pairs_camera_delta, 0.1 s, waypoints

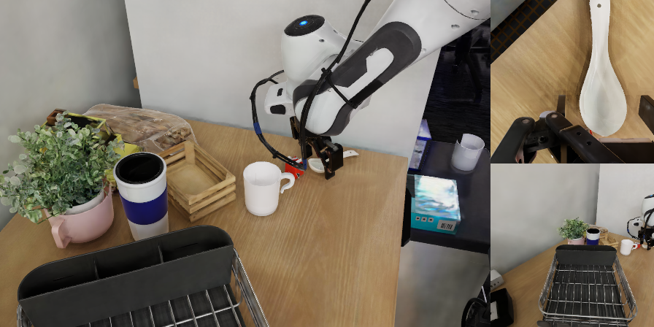R 156 3 1108, 18 68 71, 52 55 -66, 74. Camera 736, 0 -76 -64

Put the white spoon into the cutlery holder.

position x=-1 y=+1 z=+3 rotation rx=+0.4 ry=-0.6 rz=+0.3 grip=-58
